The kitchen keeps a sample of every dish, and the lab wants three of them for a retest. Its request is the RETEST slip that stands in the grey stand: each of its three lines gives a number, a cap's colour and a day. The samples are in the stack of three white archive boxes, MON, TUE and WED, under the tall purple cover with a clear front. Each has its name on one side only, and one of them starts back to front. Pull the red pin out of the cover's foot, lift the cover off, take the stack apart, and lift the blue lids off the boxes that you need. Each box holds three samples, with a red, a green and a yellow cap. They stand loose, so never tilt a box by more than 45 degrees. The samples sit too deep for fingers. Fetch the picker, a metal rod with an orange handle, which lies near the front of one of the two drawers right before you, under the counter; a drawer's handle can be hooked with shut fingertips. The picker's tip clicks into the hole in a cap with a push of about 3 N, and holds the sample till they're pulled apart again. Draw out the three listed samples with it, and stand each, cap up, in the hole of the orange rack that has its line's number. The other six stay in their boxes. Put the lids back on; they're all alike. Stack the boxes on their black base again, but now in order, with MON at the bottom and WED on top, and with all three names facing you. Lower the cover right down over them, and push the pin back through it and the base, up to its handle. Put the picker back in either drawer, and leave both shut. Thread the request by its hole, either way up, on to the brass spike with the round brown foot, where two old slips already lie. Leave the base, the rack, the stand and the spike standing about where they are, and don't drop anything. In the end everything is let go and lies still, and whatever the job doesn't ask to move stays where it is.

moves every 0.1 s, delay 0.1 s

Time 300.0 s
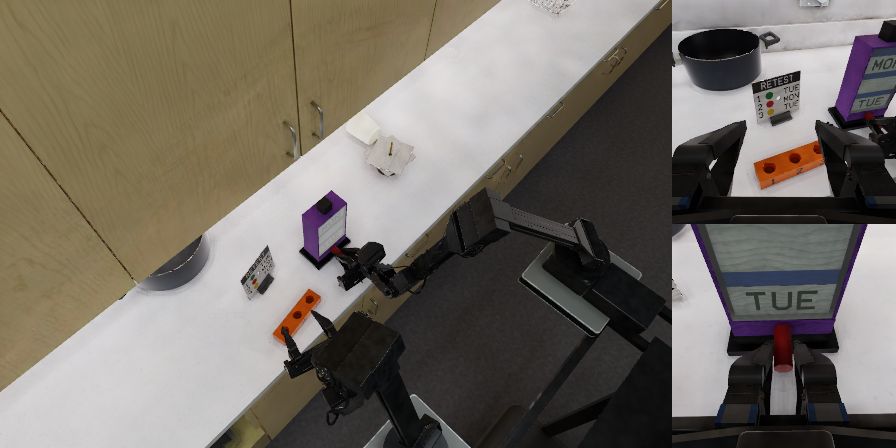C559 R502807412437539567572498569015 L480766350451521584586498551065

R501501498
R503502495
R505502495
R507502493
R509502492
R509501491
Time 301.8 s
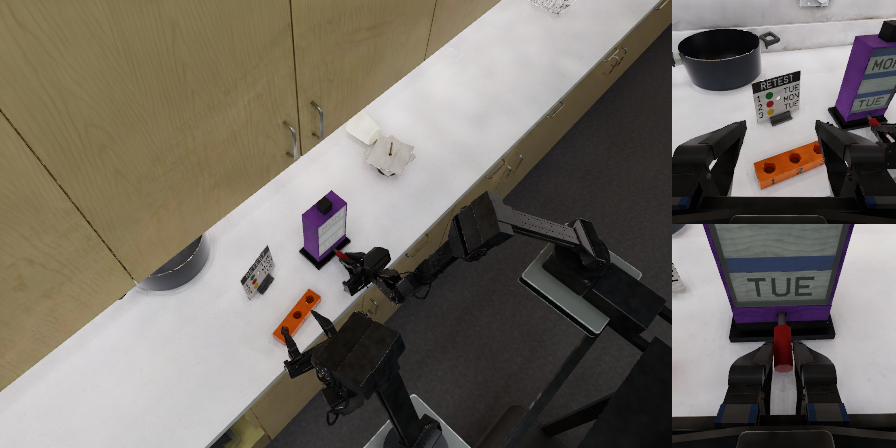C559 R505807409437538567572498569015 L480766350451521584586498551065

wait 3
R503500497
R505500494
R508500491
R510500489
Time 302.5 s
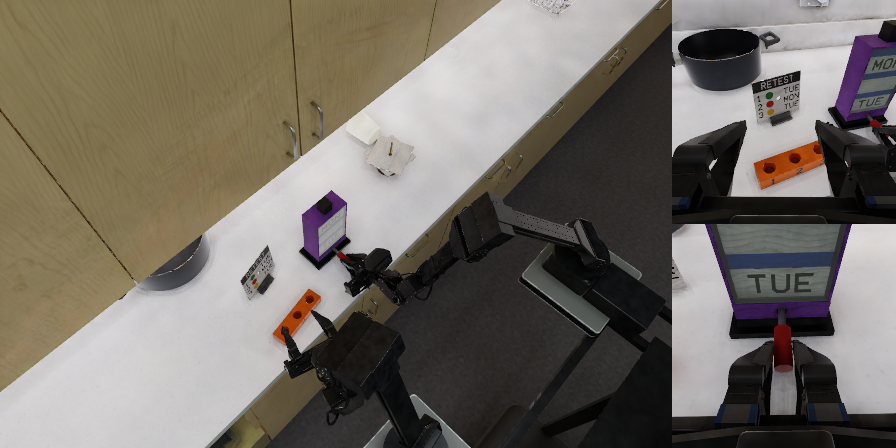C559 R507807408437539567572498569015 L480766350451521584586498551065

R509499489
R509499490
R505498493
R501497497
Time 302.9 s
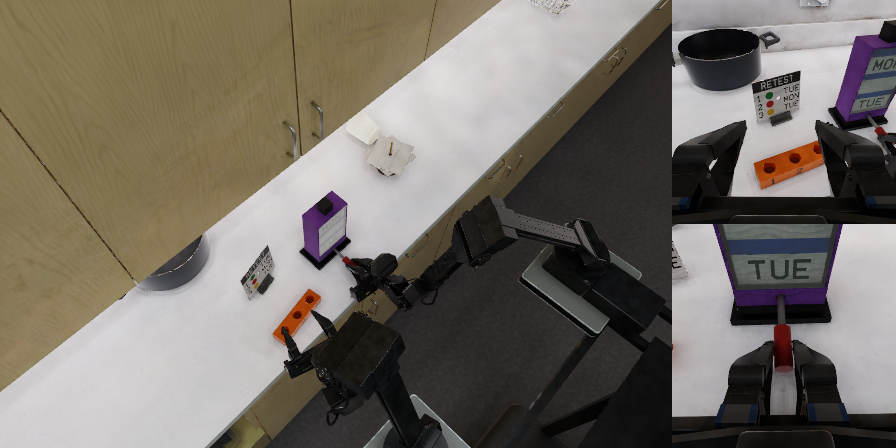C559 R511808404437540567572498569015 L480766350451521584586498551065

R498496500
R497495501
R497495500
R498496501
R498496501
R498496501
R498497501
R498497501
R498497501
R498497501
R499498501
R499499501
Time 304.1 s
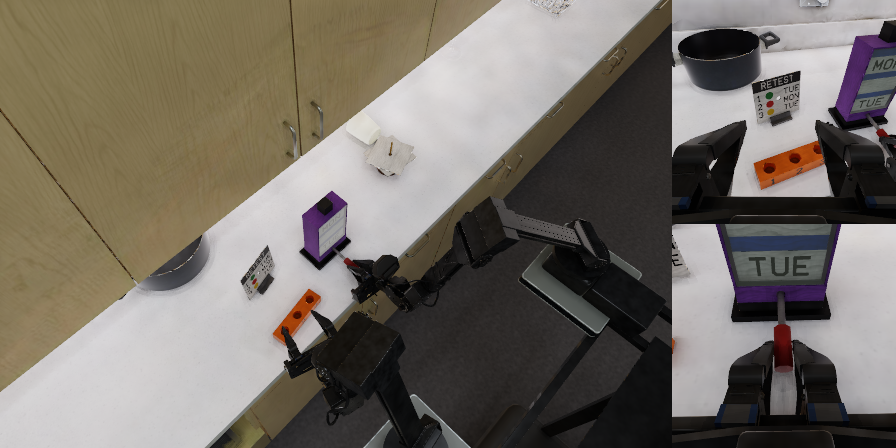C559 R511807404437539567572498569015 L480766350451521584586498551065

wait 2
R503500496
R508500492
R514499486
R519502481
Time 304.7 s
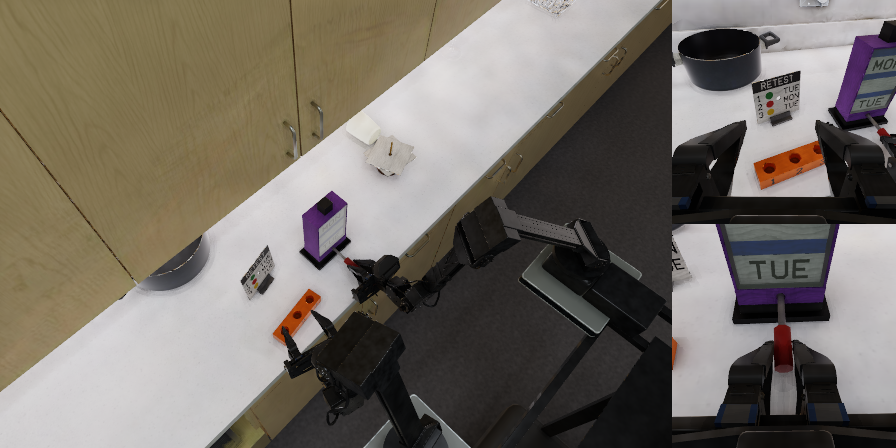C559 R512806402437538567573499569015 L480766350451521584586498551065

R519504481
R518505484
R514507491
R510507497
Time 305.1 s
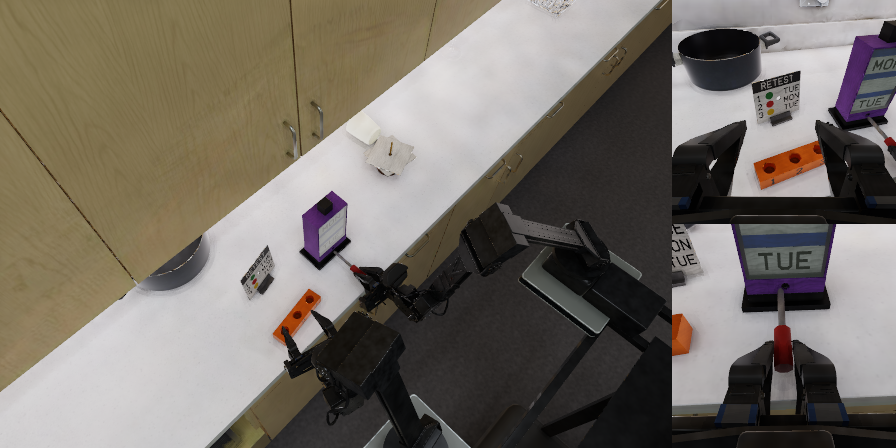C559 R516805397436537567572499570015 L480766350451521584586498551065

R499506491499497497490
R491506483498493496490
R473506468498483494490
R457505456497475493490
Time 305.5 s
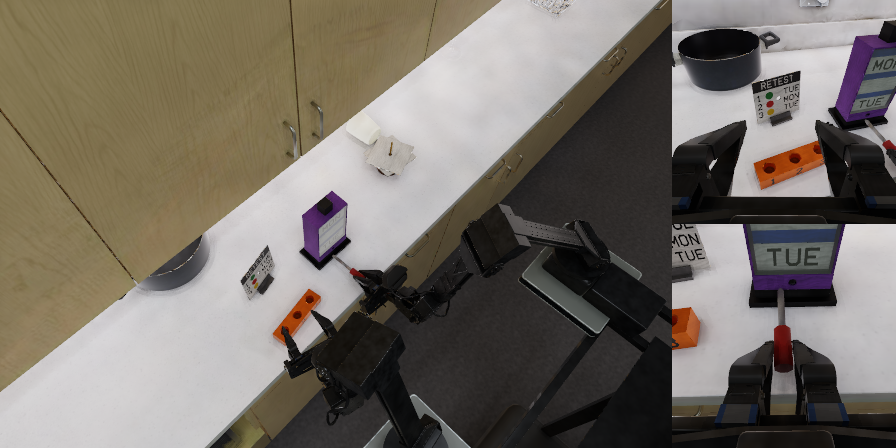C559 R512805392432540561566499575014 L480766350451521584586498551065

R463510471496474494490
R476516491496476494490
R490521506498486495490
R499524510500494496490
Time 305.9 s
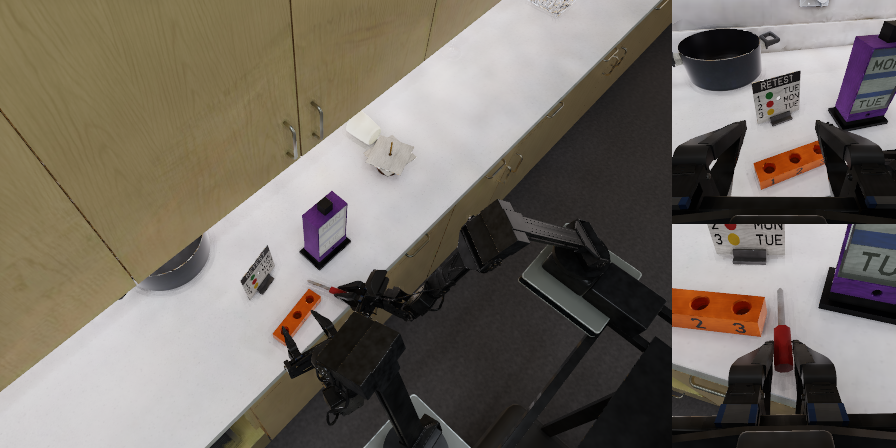C559 R500806385419545538542500591014 L480766350451521584586498551065

R504522503500498497490
R507521498500498496490
R507517500500500496490
R507516501500500496490
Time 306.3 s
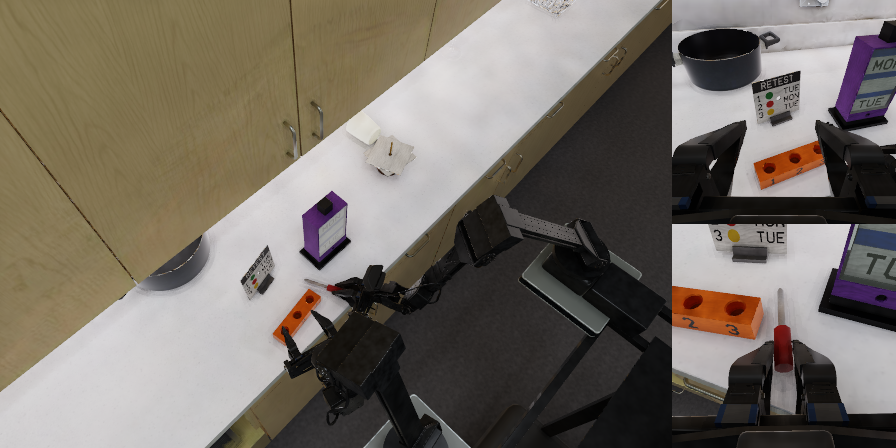C559 R500808385418545536540500592014 L480766350451521584586498551065

R507516501500500497490
R506516501500500497490
R505512501
R503507501
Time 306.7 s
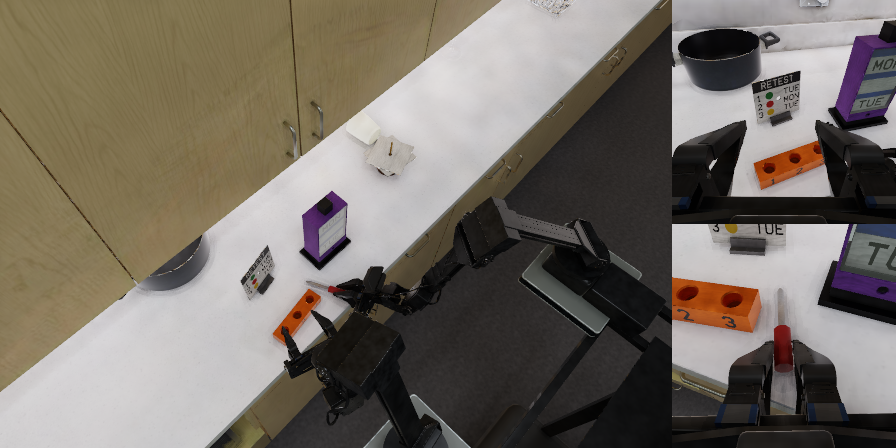C559 R501811385419546536540499592014 L480766350451521584586498551065

R501504501
R501502501
R501502501
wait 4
R501501500500500499522
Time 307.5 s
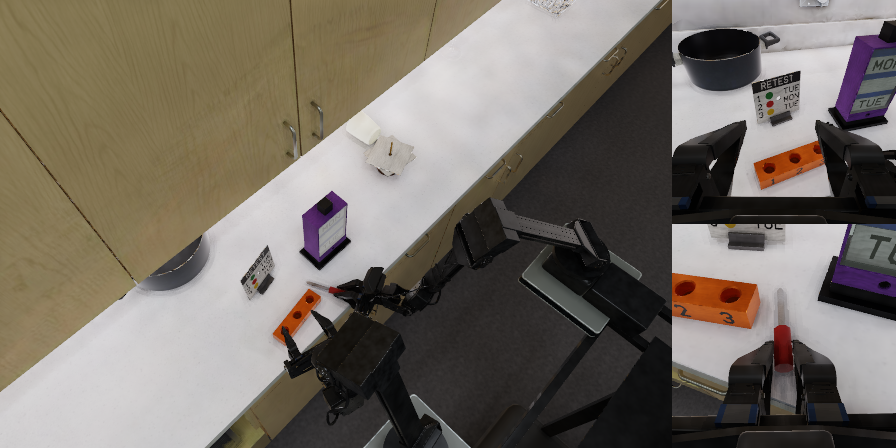C559 R501812385419547536540499592014 L480766350451521584586498551065

R501501500500500499522
R500499500500500500516
hold
hold
